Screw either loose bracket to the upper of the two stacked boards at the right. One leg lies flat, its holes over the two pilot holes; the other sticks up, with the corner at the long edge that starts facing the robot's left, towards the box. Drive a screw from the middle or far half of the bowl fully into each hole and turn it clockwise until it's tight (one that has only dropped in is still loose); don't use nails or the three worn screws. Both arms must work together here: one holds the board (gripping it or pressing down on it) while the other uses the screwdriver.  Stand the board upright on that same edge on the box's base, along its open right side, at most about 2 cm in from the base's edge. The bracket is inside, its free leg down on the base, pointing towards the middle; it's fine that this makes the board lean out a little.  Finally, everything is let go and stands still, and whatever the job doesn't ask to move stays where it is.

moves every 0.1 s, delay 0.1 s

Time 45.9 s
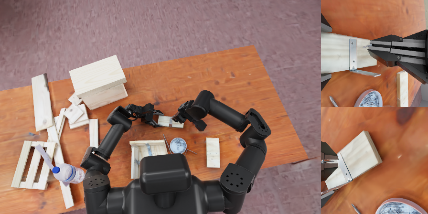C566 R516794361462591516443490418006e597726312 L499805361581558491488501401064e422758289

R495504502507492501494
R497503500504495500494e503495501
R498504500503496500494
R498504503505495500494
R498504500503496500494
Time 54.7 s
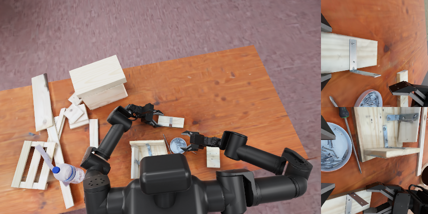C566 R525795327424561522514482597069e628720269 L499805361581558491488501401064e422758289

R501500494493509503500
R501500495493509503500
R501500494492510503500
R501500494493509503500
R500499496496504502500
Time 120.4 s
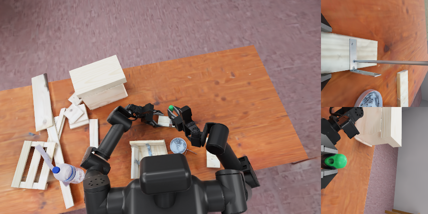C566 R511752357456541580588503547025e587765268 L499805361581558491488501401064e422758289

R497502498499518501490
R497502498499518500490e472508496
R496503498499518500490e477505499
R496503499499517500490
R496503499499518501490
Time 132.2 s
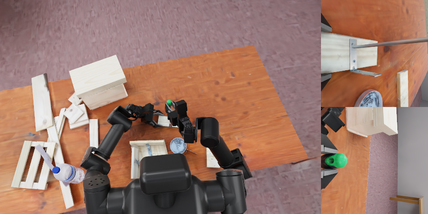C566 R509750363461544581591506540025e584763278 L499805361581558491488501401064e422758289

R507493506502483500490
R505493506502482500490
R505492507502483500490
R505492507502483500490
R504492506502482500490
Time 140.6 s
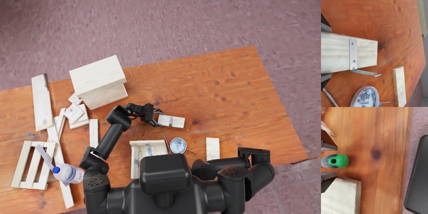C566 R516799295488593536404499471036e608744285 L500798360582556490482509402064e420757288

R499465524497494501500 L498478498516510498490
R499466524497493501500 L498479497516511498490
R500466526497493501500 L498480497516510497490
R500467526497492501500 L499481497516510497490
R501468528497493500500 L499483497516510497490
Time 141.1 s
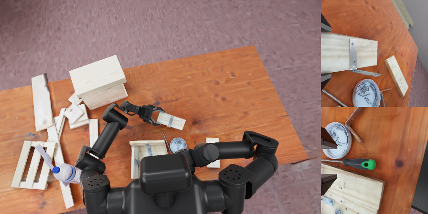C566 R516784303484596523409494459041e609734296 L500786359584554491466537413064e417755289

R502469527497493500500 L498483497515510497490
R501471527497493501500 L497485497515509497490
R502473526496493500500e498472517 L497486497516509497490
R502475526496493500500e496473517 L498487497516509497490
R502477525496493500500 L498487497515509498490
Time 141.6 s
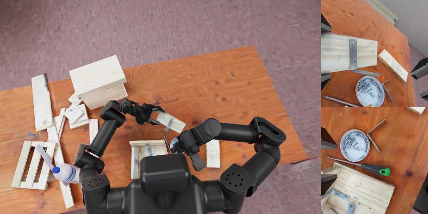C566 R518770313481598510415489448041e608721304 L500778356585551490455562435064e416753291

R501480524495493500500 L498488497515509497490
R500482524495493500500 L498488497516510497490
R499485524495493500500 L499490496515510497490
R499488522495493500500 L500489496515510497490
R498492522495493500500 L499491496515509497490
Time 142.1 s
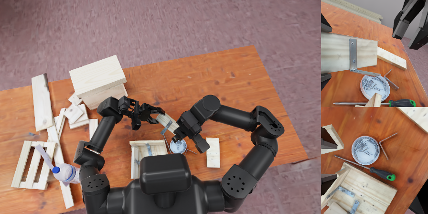C566 R518762323481598497423483438041e603714312 L499772353586550488450579464064e416751294

R497494522495493500500 L499491497516509496490
R496498520495493500500 L499492497515509497490
R496500517496494500500e481490513 L500493498512508497490
R497501513496495500500e485490511 L500494498509506497490
R498501511498497499500 L499496499507504498490
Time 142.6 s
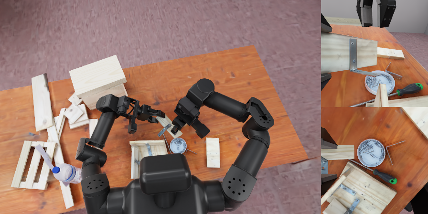C566 R517761332481597485432476431041e594711319 L499768351587548486451587494064e419749298

R497502509498498500500 L499497499506503499490
R497502506498497500500 L500497500505503499490
R497501506498497500500 L500498500504503499490
R497501505 L500498500504502499490
R498501506499498500500 L500498499504502498490
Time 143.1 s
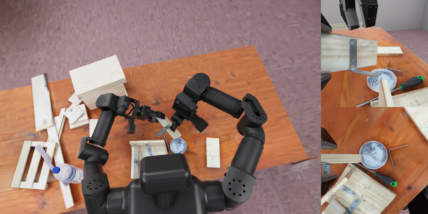C566 R516762335483597481435474429041e589710322 L499767350587548485452588505064e421748300

R498501505 L500498499503502498490e496495502
R498500503 Le494495502
L497501501
hold
hold
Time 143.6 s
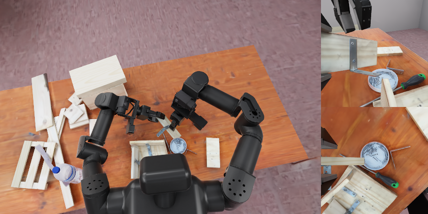C566 R515762337483596479436473428041e587711323 L499767350587547485454588509064e420747301

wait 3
R499510498499500500489
R498518496499500500489
R497520494499500500492
R497516495
R497511496
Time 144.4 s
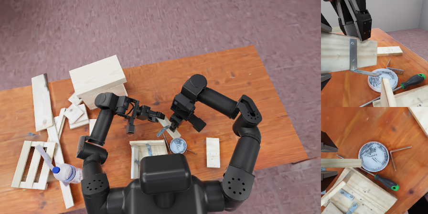C566 R515768336484596479436474428031e586714322 L499767350587547485454588509064e420747301

R498508497
R498507497
R498507497
R498507497
R498506498
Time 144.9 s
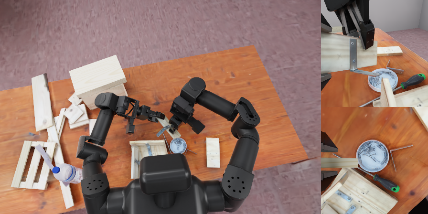C566 R514773335484596479436474428031e585718321 L499767350587547485454588509064e420747301

R498506498
R498505498
R499503499499500500469e500497501
R499501500500500500469e501495501
R500500501501500500480
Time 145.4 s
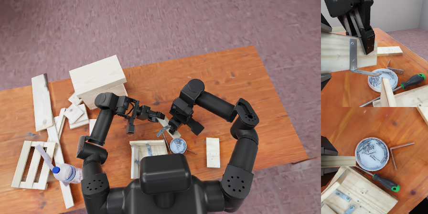C566 R513775334483596478436473428018e585719321 L499767350587547485454588509064e420747301

R500499500500500500485
R500499500500500500485
R500499500500500500485
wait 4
L500500499500500500524
L500500500500500500524
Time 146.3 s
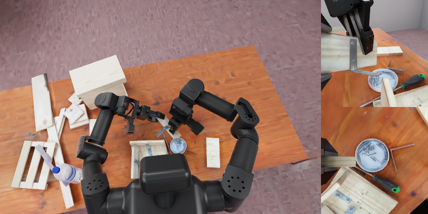C566 R513775334484596479436473428015e585718321 L499767350587547485454588509064e420746301

L500500500500500500522
L500500501500500500507
hold
hold
hold
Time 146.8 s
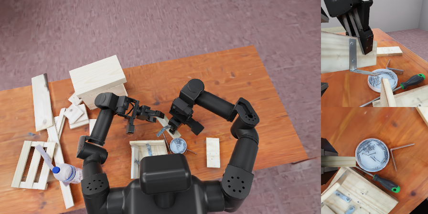C566 R513775334484596479436473428015e585718321 L499767350587547485454588509087e420746301

hold
L487493502
L474486504
L473488505
R499497488497504498490 L474490504
R497494476495509495490 L470489503
R498495475496508494490 L469489504e479479502
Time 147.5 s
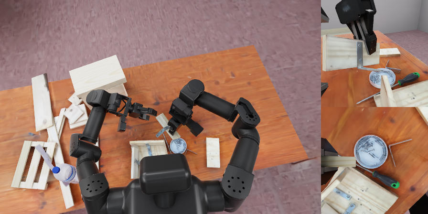C566 R512774331484596477432472432015e586718321 L488760351588546485455589510087e413740302

R499496475496507495490 L469490503e475473501
R498496474495508495490 L466490503
R498496474495508494490 L463490504
R497496470494510493490 L476494502501500503500
R496497465494512492490 L488499500501500503500
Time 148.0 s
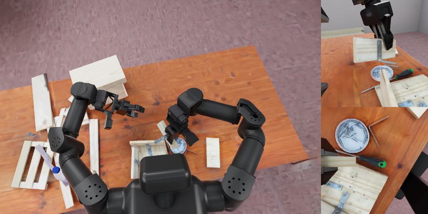C566 R511771318489595471420474446015e591715320 L474755353588545485456589509087e401724303

R498499475496507495490 L499501498
R498499475495507495490 Le496492500
R497499469493511493490e504496499 Le495490500
R499500474495507495490e503495500
R499502476496507495490
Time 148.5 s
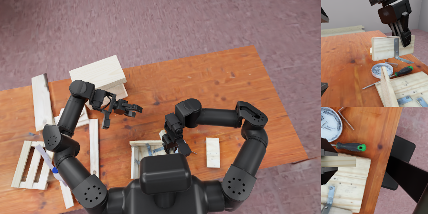C566 R508770304493592463409479464015e593715319 L472755353587547485454588510087e398719303

R496502469494511493490
R498502475495506496490
R499508481496504499490 Le496488501
R499515482496506499490 Le495486501
R501522486496504501490
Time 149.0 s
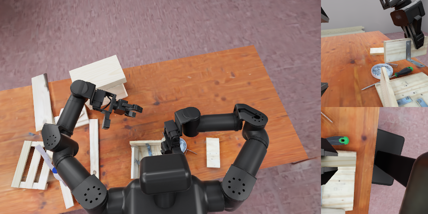C566 R507772294494590457404483478015e594716318 L472755353587546485455589510087e397718303

R502523494497501504490
R503520499497500504490
R502511498
R501510499499501501490 Le497487501
R501511499499500502490 Le496486501
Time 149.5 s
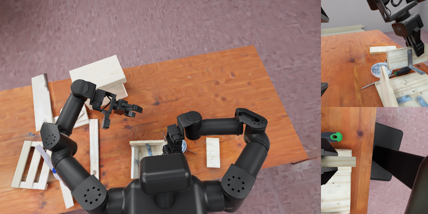C566 R507780292488588454405477480015e597720315 L472755353587546485455589509087e397716303

R502511499499500502490
R501509499
R501508499499500502490
R501507499
R502507499 Le498488501
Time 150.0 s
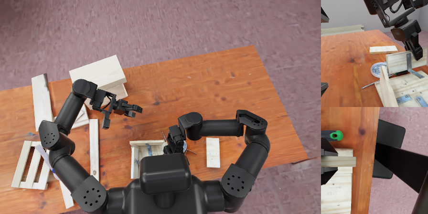C566 R507785292485588454406474480015e597722313 L472755353587547485454588510087e396713303

R501507499499500501490 Le498487501
R501506499
R501504499
R500502499
hold
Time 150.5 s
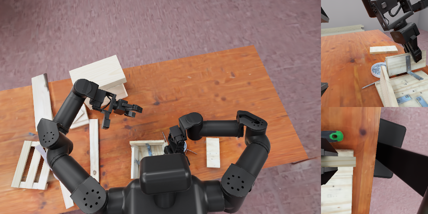C566 R508787292484587454406472481015e598723313 L472755353587547485454588510087e395711304

hold
hold
hold
hold
hold
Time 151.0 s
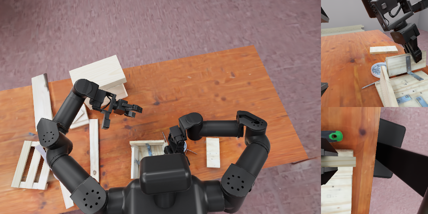C566 R508787292484587453406472481015e598723313 L472755353587547485454588510087e395710304

R501502500
R501505500
R501506500
R502506500
R502506501
R502507501499501500490
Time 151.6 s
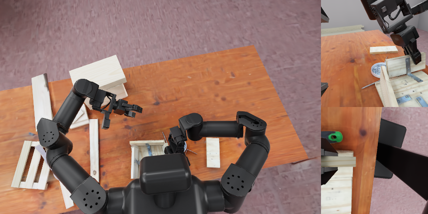C566 R508789292484587453406472481015e598724312 L472755353587547485454588510087e395710304

R501507501
R502507501
R502507501
R501505500
R500503500
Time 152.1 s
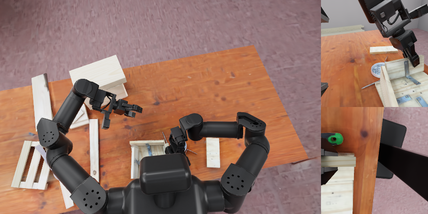C566 R509793292484587453406472482015e598725312 L472755353587547485454588510087e395710304

R500502500
R500503500
R500503500
R500503500
R500503500
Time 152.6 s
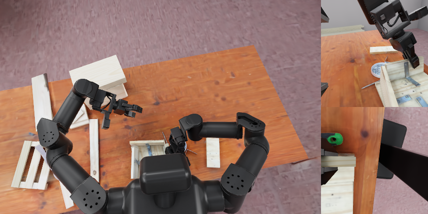C566 R509794292484587453406472482015e598726312 L472755353587547485454588510087e395710304

R500503500
R500503500
R500500500
hold
hold
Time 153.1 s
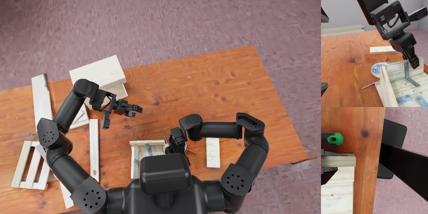C566 R509795292483586453406472481015e597726312 L472755353587547485454588510087e395710304

hold
R500500500500500500523
R500500500500500500523
R500500500500500500519
R500500500500500500506
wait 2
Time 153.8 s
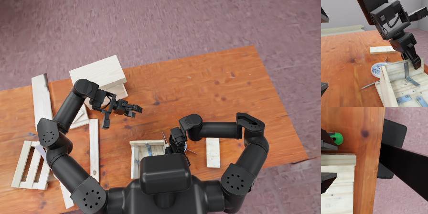C566 R509795292483587453406472481037e597726312 L472755353587547485454588510087e395710304

hold
R502491505
R504481510
R504471516
R503465517
R504458518
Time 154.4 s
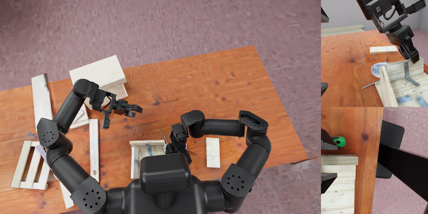C566 R510787295484586451406472482037e599722312 L472755353587547485454588510087e395710304

R504454518
R502471513
R500490506e502500499
Re501505498
hold
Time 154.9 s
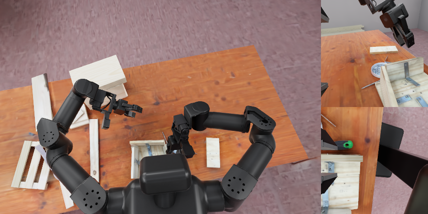C566 R512773300484586452406472482037e601716313 L472755353587547485454588510087e395710304

hold
hold
hold
hold
hold
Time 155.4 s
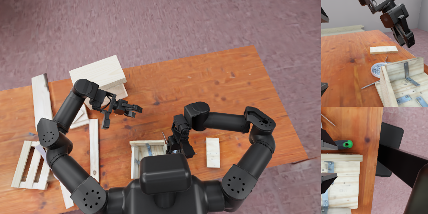C566 R512773300483586452406472482037e601717313 L472755353587547485454588510087e395710304

hold
hold
hold
hold
hold
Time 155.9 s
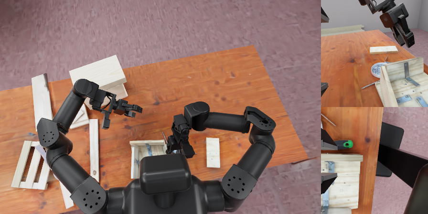C566 R512773301483586453406472482037e601716313 L472755353587547485454588510087e395710304

hold
hold
hold
hold
hold
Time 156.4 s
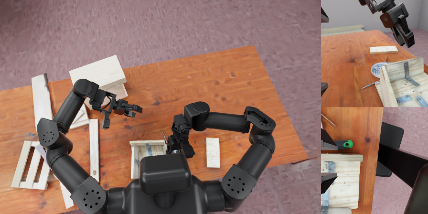C566 R512773301483586453406472482037e601716313 L472755353587547485454588510087e395710304

done
